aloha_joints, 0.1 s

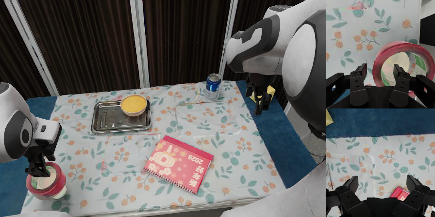R joints 0 -7 -12 -140 -2 133 32, 456 -347 208, 0 0 -100, -100 -4 0, 85. L joints 7 -25 12 -172 8 148 56, 299 334 130, 2 0 -100, -100 2 -2, 48. Camera -125 -39 804, 70 0 -72, -3 -100 -3
[0.124, -0.437, 0.203, -3.005, 0.147, 2.587, 0.983, 0.57, 0.000, -0.128, -0.208, -2.447, -0.032, 2.319, 0.557, 1.00]

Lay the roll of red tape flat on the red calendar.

[0.122, -0.389, 0.198, -2.983, 0.148, 2.597, 0.974, 0.56, 0.000, -0.128, -0.208, -2.447, -0.032, 2.319, 0.557, 1.00]
